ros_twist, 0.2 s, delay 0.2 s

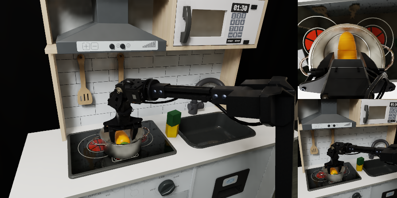R 352 166 107, 27 -3 -96, -10 -99 0, 48. Camera -94 294 419, 84 -38 -40, -40 -92 4

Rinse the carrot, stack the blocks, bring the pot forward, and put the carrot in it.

twist: {linear: {x: -0.089, y: -0.046, z: 0.122}, angular: {x: -0.02, y: 0.00, z: -0.04}}
gripper: {position: 0.055}
